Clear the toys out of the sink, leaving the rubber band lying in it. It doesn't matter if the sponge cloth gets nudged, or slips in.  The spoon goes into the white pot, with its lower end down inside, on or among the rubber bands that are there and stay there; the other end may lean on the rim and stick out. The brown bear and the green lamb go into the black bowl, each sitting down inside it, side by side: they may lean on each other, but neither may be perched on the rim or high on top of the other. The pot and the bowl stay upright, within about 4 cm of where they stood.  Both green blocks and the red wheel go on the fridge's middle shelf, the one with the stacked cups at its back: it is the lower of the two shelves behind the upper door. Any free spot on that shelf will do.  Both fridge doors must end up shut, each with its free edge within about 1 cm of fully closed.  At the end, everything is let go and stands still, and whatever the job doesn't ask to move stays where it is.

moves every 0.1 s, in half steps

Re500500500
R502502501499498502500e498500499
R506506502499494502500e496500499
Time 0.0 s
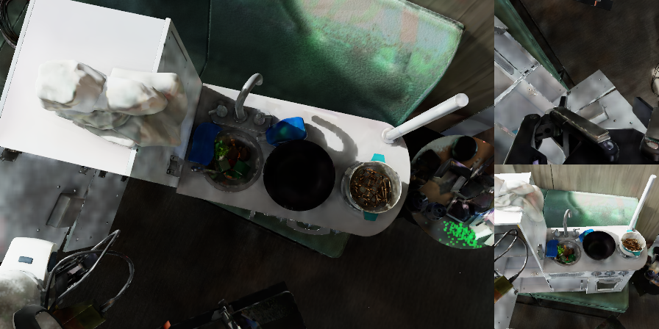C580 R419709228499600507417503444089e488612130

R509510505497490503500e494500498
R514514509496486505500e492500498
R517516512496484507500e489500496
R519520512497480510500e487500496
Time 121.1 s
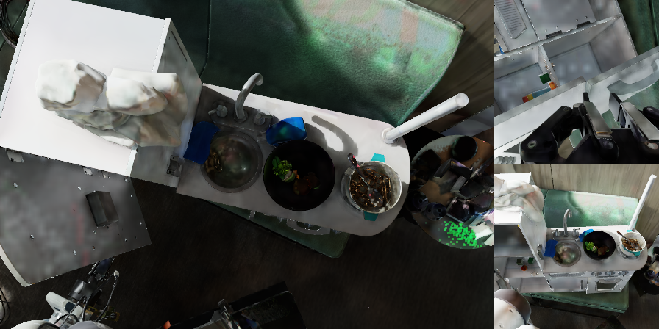C580 R413793243540531586456589489033e435663190

R604470556512524521500
R604472554512524523500
R586476540508518519500
R583476543508518519500
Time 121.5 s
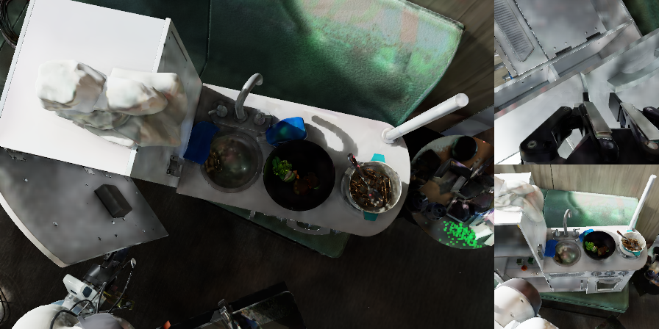C580 R424792251547531583449586497033e440661194

R582476547508518519500
R585476555510520522500
R573476546508518519500
R572474552508518519500
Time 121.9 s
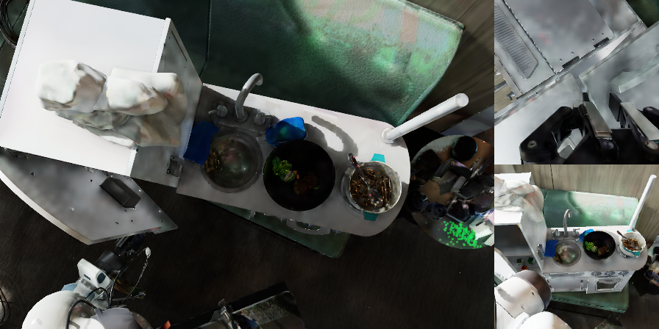C580 R434791259552533579441581504033e446659197

R570474558510518520500
R570474564512520521500
R560476557511518518500
R554478555510516516500
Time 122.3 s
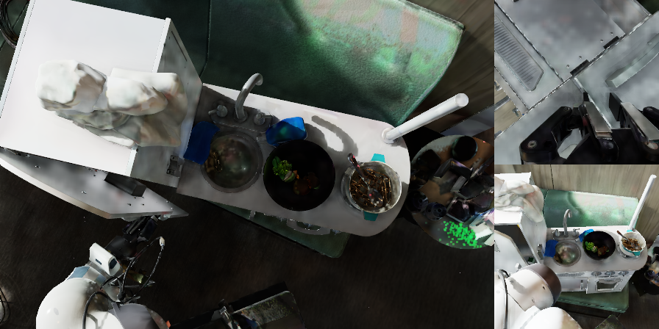C580 R442790267555536575436576511033e451657199

R544480547510514514500
R533482536509512511500
R529482534509510511500
R526484531507510511500
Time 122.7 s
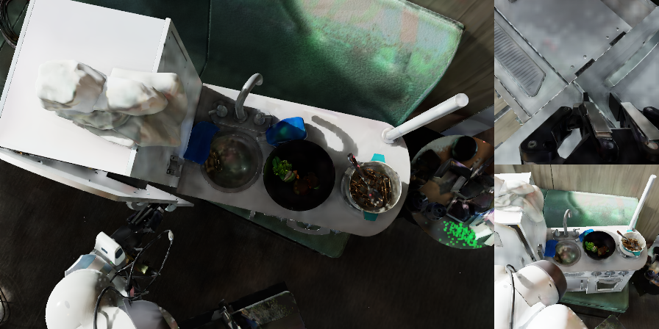C580 R445790272557537573434573515033e454657201

R524484529507508511500
R520484523506508508500
R521484521506506506500
R519484519506506506500
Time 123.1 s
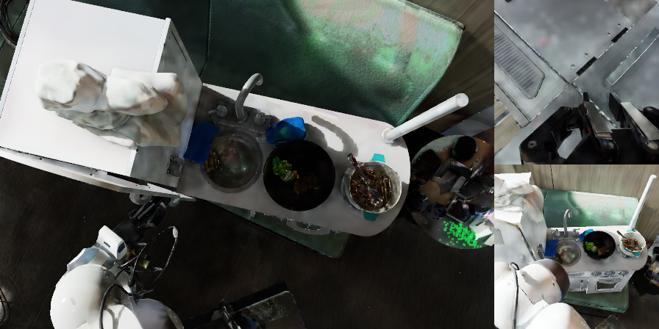C580 R447789275558538572432572517033e456657201

R521484521506506506500
R520486523506508506500
R521486521506508506500
R518486516506506506500
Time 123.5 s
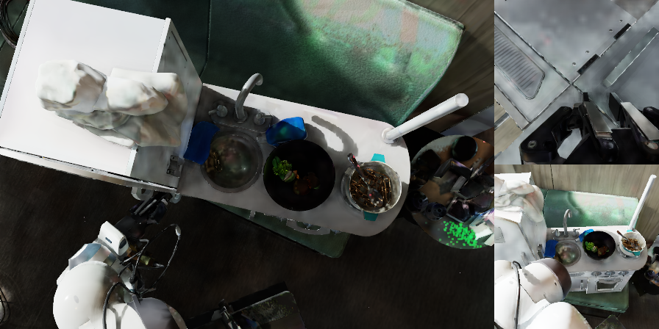C580 R448789278559538571431570519033e457657202

R515488511506506506500
R513488506505504504500
R513490504505504504500
R511490504505504504500
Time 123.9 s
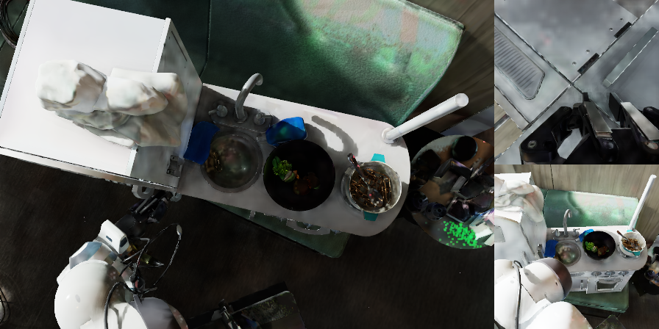C580 R448789278559538571431570519033e457657202

R511490504505504504500
R511490504
R508490502
R506490502
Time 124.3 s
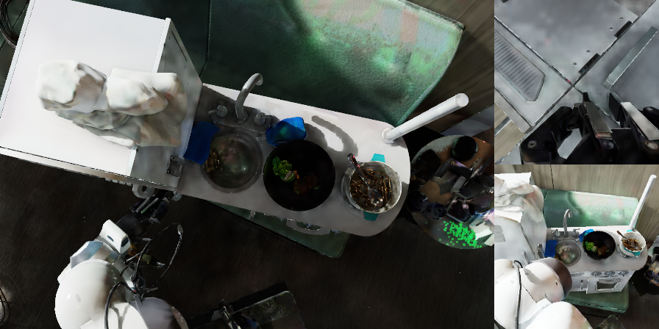C580 R449789279559538571430568522033e457657202

R506490500
R506490500
R506490500
R506490502
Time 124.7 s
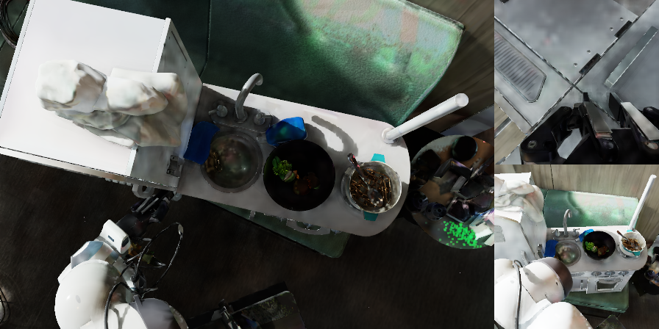C580 R449788278559538571430568522033e457656202

R504492501
R504494501
R501494503
R501496503
R501496503
R501496503
R501496503
R501496503
R501496503
R499496502
R499496502
R501496503
R483484482
R466472462
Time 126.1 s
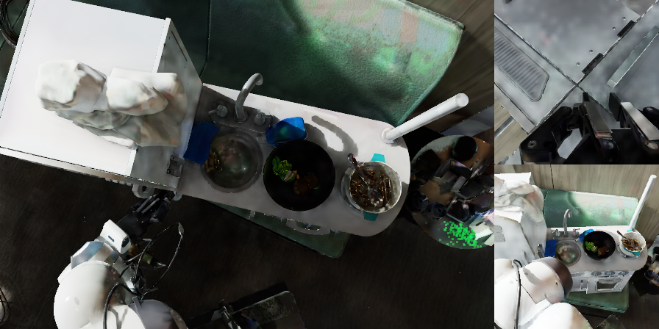C580 R449787278560538571430568523033e457655201

R464472461
R458470449498498499520
R456472440496498501520
R460472435494498500535
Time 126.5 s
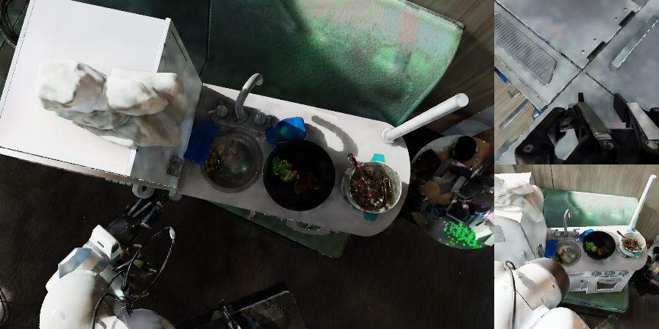C580 R445780275560536572430567524050e455651198

R460472435494498500526
R461470437494498498534
R463470438494498498525
R472484449492498498516
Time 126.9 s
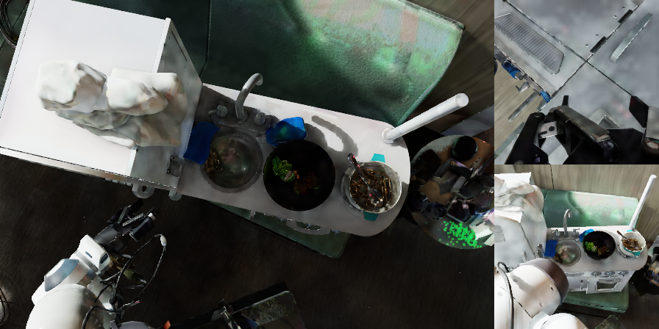C580 R440774270560536572430567525086e455647194

R479496460492498498507
R487508469492498498500
R491514474492498498500
R491518474492498498500
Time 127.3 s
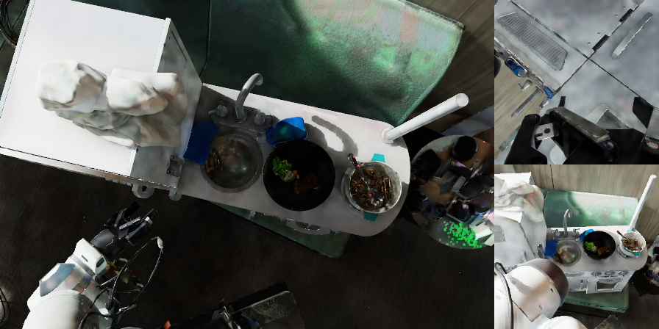C580 R440772268560536572430567525089e455645193

R489518475492498498500
R490516480492498498500
R492512487
R495510494
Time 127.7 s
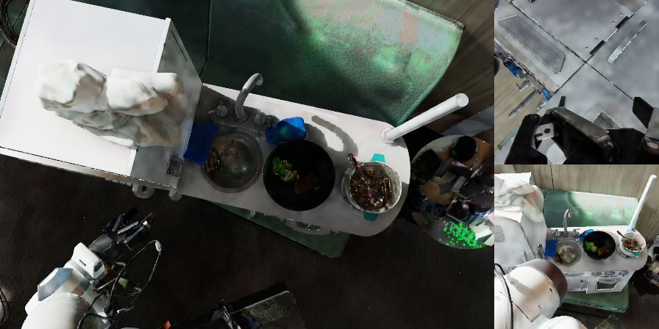C580 R438773265559537572430568522089e455645192

R500508500
R501508503
R503508503
R501506504
